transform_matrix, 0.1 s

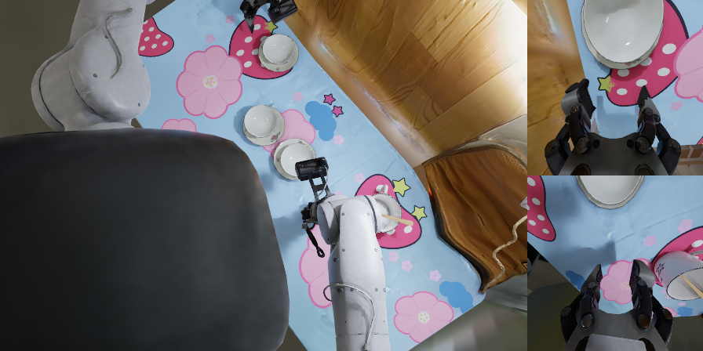R 332 44 92, -6 19 -98, 100 3 -5, 51. L 313 585 42, 12 -32 -94, -94 -35 0, 77. Camera 187 -7 1034, 3 17 -99, 98 -20 0
right matrix: -0.016 0.998 -0.059 0.332 0.982 0.027 0.186 0.044 0.187 -0.055 -0.981 0.092; gripper: 0.051
left matrix: 0.324 -0.938 0.125 0.313 -0.880 -0.347 -0.324 0.585 0.348 -0.005 -0.938 0.042; gripper: 0.077

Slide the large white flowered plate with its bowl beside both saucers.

right gripper: 0.049
left matrix: 0.326 -0.938 0.122 0.316 -0.878 -0.348 -0.328 0.574 0.350 0.000 -0.937 0.016; gripper: 0.076
